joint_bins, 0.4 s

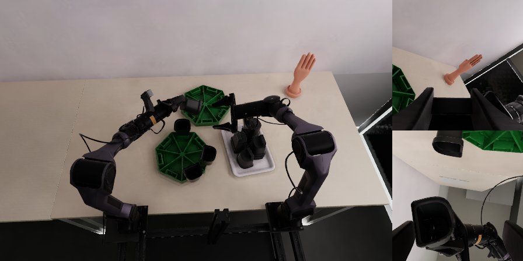R joints 12 110 -69 79 66 51, 348 -39 222, 7 93 -37, -99 0 -16, 89. L joints -12 90 -46 53 -47 -86, 397 108 273, 68 -73 -8, -44 -49 75, 39. Camera -178 41 1010, 50 0 -86, -1 -100 -1

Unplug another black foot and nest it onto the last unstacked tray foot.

118 128 95 59 128 190 229 93 143 88 108 179 182 70
